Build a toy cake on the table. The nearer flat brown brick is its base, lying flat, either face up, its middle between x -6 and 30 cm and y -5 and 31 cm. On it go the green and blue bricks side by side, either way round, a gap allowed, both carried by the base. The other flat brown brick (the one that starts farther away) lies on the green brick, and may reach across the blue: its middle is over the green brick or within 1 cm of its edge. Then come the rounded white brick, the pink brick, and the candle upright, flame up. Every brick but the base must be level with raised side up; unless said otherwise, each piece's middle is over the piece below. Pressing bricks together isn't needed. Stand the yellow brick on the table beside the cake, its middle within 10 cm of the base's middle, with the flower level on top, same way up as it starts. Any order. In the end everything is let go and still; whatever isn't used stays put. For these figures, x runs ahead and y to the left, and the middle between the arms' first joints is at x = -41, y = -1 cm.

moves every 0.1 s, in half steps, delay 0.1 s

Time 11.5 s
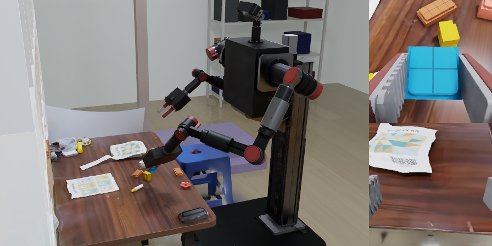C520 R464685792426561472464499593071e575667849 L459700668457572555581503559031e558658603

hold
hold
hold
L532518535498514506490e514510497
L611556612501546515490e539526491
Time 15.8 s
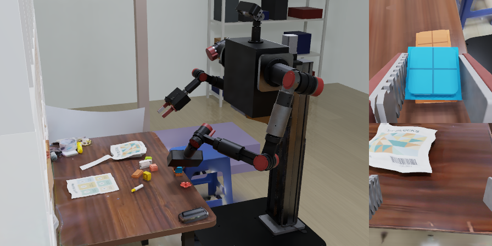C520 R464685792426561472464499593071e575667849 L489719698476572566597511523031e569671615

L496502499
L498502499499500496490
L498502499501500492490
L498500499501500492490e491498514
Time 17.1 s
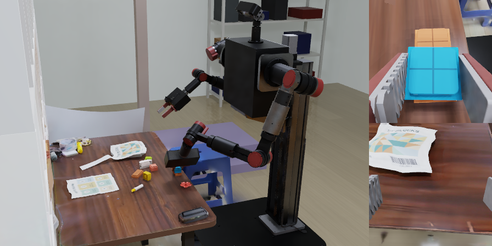C520 R464685792426561472464499593071e575667849 L488719698483573566597501524031e565670618

L503490499502500505490
L505496498507500509490
L508498496507500509490
L505500498504500506490
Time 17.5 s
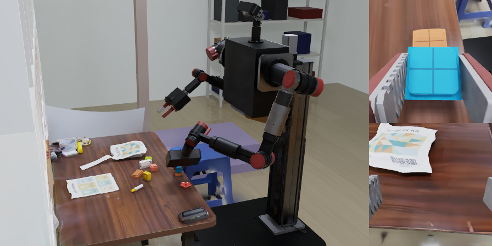C520 R464685792426561472464499593071e575667849 L489718697480571568597505524031e568671617

L505498498505500508490
L505496498509502512490
L507496498509502510490
L504498499505500504490
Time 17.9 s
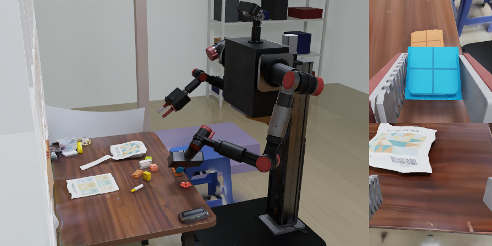C520 R464685792426561472464499593071e575667849 L490717697476566571597510523031e572673615

hold
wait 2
L497498503
L494498504
L495500502
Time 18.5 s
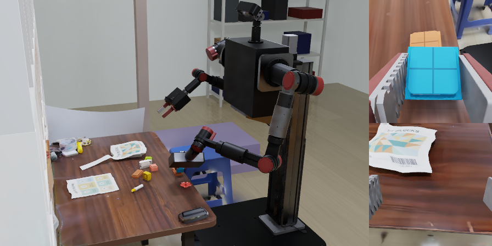C520 R464685792426561472464499593071e575667849 L491717697476565572597511523031e574673615

L497504501
L499506502
L499504502
hold
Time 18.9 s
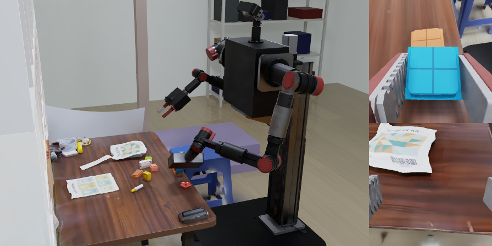C520 R464685792426561472464499593071e575667849 L490718697476565572597511523031e573673615

hold
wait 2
L499502502
L499506502
L497502503
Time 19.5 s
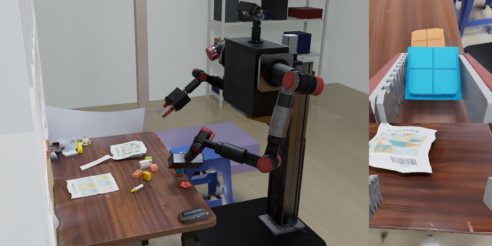C520 R464685792426561472464499593071e575667849 L490719697476565572597511523031e573673615

L494498504
L492498504
L492500504
L494502504
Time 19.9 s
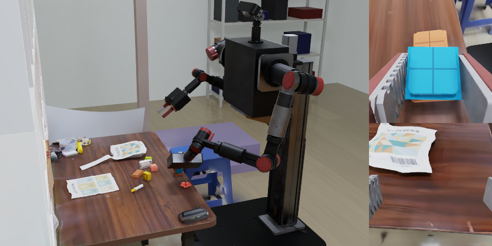C520 R464685792426561472464499593071e575667849 L489719698476565572597511523031e572673616

L497500503497500501490
L499500502494500500490
L501502503492500499490
L499502502492500499490
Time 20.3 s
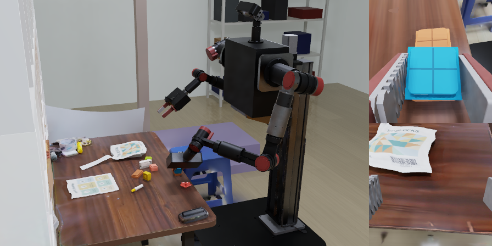C520 R464685792426561472464499593071e575667849 L488719698476568569597511523031e571673617

L499502502492500497490
L497502501492500497490
L496504501495498496490
L496504499498496495490
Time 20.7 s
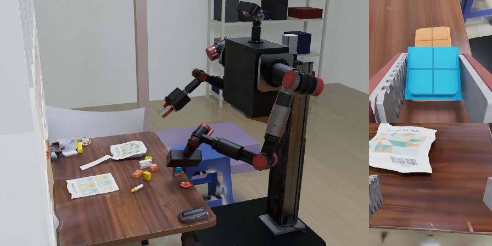C520 R464685792426561472464499593071e575667849 L488720698477572566597510523031e569672618

L498504499
L498502499499498496490
L496500499500500494490
L498502499501500492490
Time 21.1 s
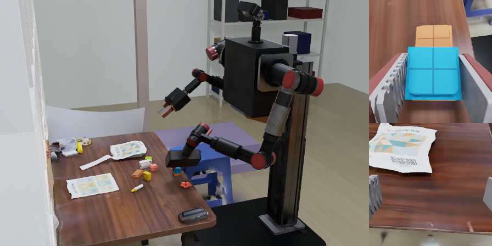C520 R464685792426561472464499593071e575667849 L487720698479573565597506524031e567671619

L498502499501500492490
L498504499501500492490
L498504499500500494490
hold
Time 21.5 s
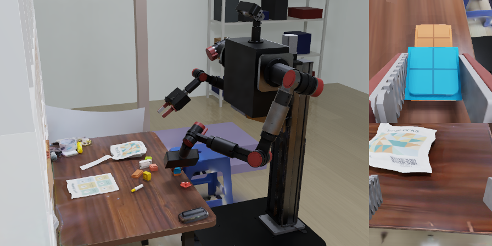C520 R464685792426561472464499593071e575667849 L487720698482573566597501525031e565670620

hold
hold
hold
L500500500500500500514
L500500500500500500513
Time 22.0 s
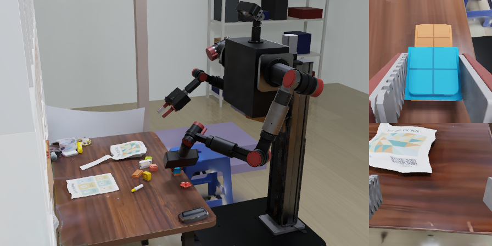C520 R464685792426561472464499593071e575667849 L487720698483573566597501525033e564670620

L500500500501500498507
hold
hold
hold
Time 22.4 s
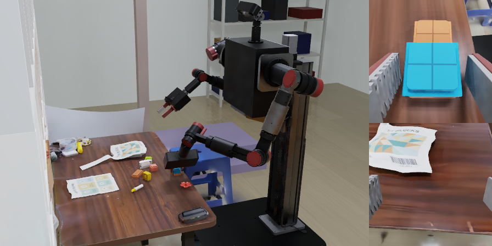C520 R464685792426561472464499593071e575667849 L487721698483574565597500525043e564669619

L501486496
L503470492
L504446484500500500526
L506430479500500500526
L515430452499500502517
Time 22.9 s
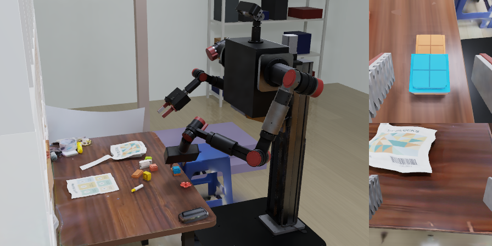C520 R464685792426561472464499593071e575667849 L488710696484573566597500524064e564668615

L526434428
L527438420
L527438420
L528438421
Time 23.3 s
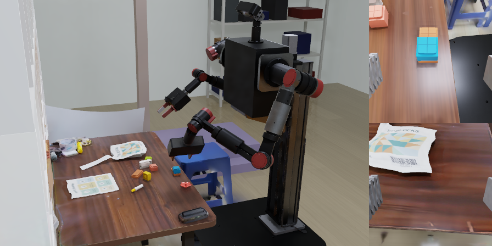C520 R464685792426561472464499593071e575667849 L494696680483573566597500524069e567665604

L528438423
L524442428
L522448433
L512472466
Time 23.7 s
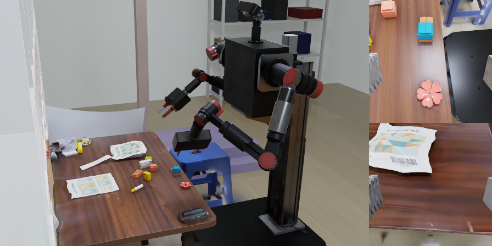C520 R464685792426561472464499593071e575667849 L499683665483573566597500524069e570660594

L503492491e501488485
Le499494491
hold
hold
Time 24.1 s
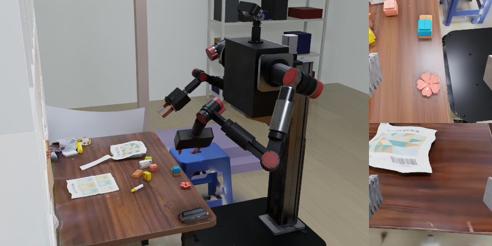C520 R464685792426561472464499593071e575667849 L500682664483573566597500524069e571658590

hold
R498506493501498498500e494504498
R494522475499490496500e479514493
R489542447499480491500e460524486
R485556422500470489500e438534478
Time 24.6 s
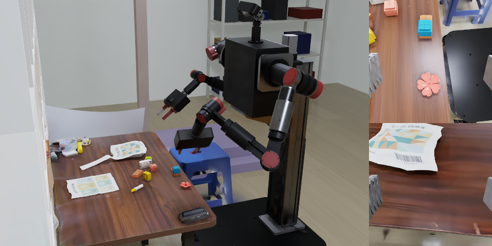C520 R463690786430564467457500590071e569670847 L500682664483573566597501524069e571658590

R483562398500460487500e418538473
R485562382500452487500e401538467
R483556377501446492500e390534463
R486548378504442495500e385524461
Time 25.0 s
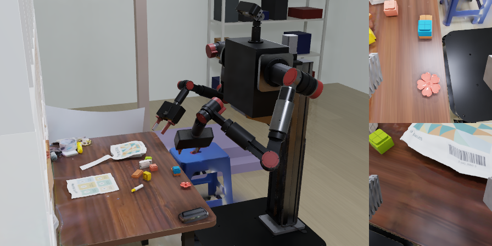C520 R461704762452569446428504570071e550677840 L500682664483573566597500524069e570658590

R485540382504440495500e373514458
R485528395505442498500e373502458
R481516412506446502500e380490461
R478508431505450504500e390482464
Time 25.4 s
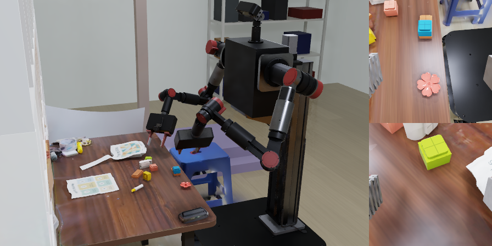C520 R458712739480573434405503532071e526678832 L500682664483573566597500524069e570658590

R475502451505458504500e405476470
R476498466505468504500e422476474
R480496480503478503500e445480482
R487496489502486501500e465486490
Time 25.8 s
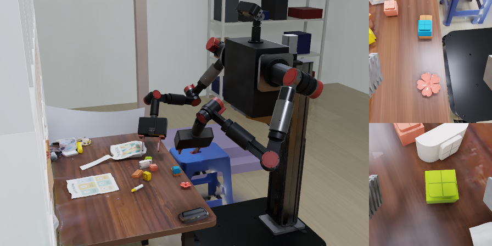C520 R454712731495575434400500507071e510675827 L500682664483573566597500524069e570658590

R493498495e487494495
hold
hold
hold
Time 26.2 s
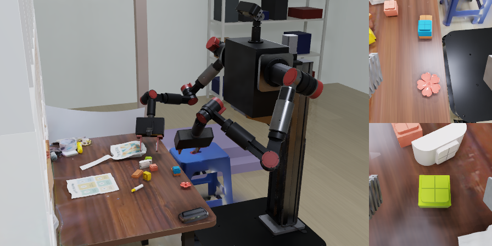C520 R453712731497575434400500505071e507674826 L500682664483573566597500524069e570658590

hold
R499512497500502500483
R499522491500502500483
R500526489500500500491
R500526489
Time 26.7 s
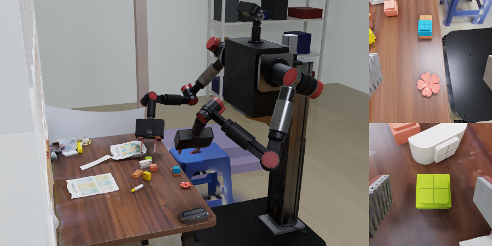C520 R452715730496575434400500505056e507674825 L500682664483573566597500524069e570658590

R500526489
R500526489
R500526489
R500516494
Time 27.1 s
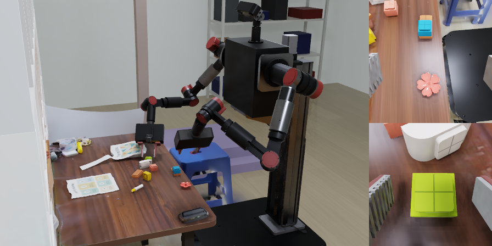C520 R452720728496575434400500505055e508675823 L500682664483573566597500524069e570658590

R501510496
R499508497
R499506497500500500466
R500502500500500500466
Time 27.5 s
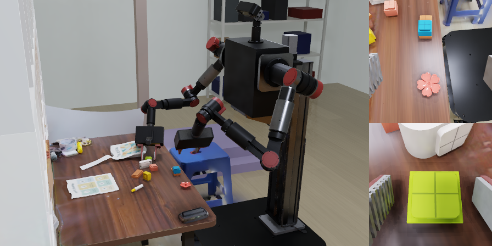C520 R452723727496575434400500505045e508675822 L500682664483573566597500524069e570658590

R500500500500500500476
R500500500500500500488
R500498500498500499490
R500498500500500500491
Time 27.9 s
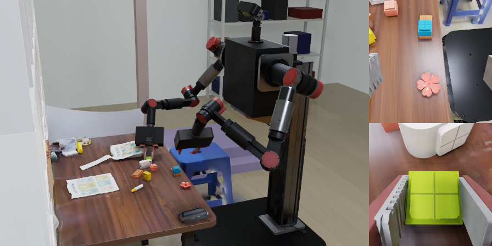C520 R452723727497575434400500505031e508675822 L500682664483573566597500524069e570658590

R500500500500500500491
R498484499
R500468500
R503446499
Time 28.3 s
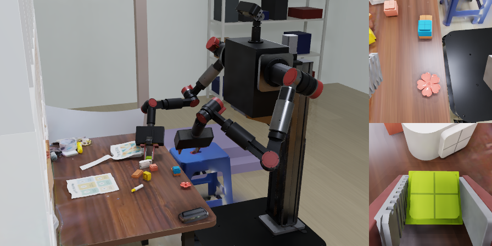C520 R453720727497575434400500505031e508675822 L500682664483573566597500524069e570658590

R505428498
R515422488494484506490
R529426479490470511490
R517458487494482504490
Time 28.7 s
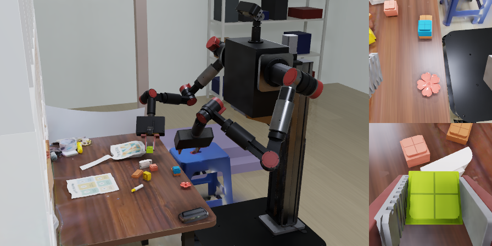C520 R456704724502572431400497494031e504673823 L500682664483573566597500524069e570658590

R503488497
hold
hold
hold
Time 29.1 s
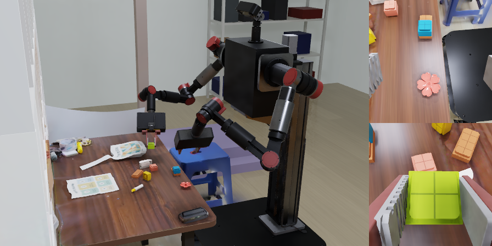C520 R457702724503571430400496492031e504673821 L500682664483573566597500524069e570658590

R535520474497492503490e523514485
R617556417493476508490e573540452
R677568379490466509490e609550427
R656544399489472507490e595536436
R569514455493488502490e544514471
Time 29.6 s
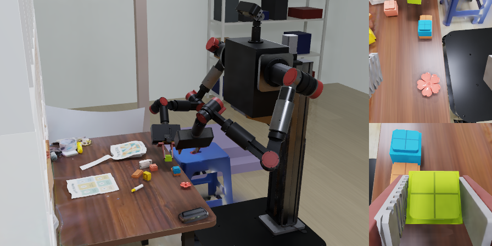C520 R485714705513567427404489473031e517679813 L500682664483573566597500524069e570658590

R512502491
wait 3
R500502500
R500504500
R502504501
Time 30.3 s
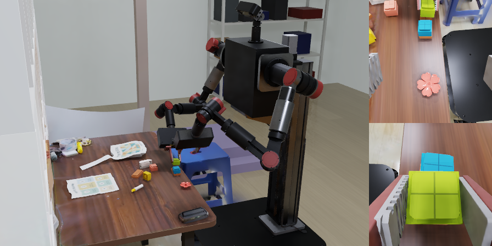C520 R487714704513567427405489472031e522681810 L500682664483573566597500524069e570658590

R501506503
R499508502
R500508500
R502506501
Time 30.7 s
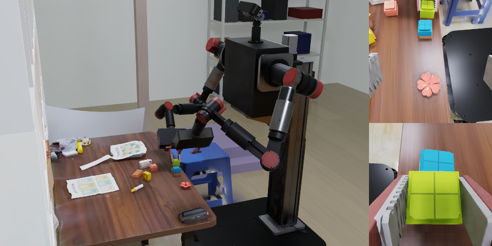C520 R486715704513567427405488472031e522681810 L500682664483573566597500524069e570658590

R502506501
R500506500
R500506500
R502506501498500499490
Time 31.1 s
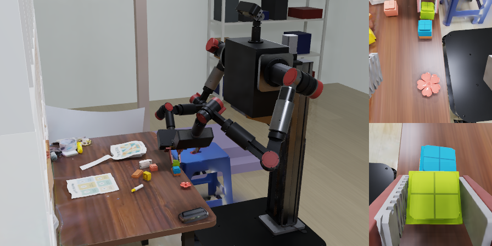C520 R487716704513567427405488472031e523681811 L500682664483573566597500524069e570658590

R502506501
R501506503
R500506500
R500506500
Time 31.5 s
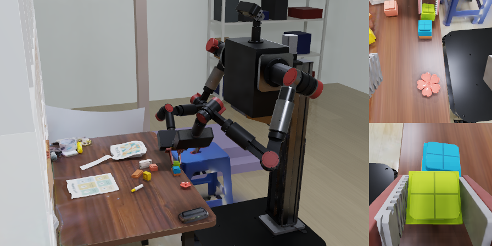C520 R487717704513566426405489472031e523681811 L500682664483573566597500524069e570658590

R503506499
R503506499
hold
hold
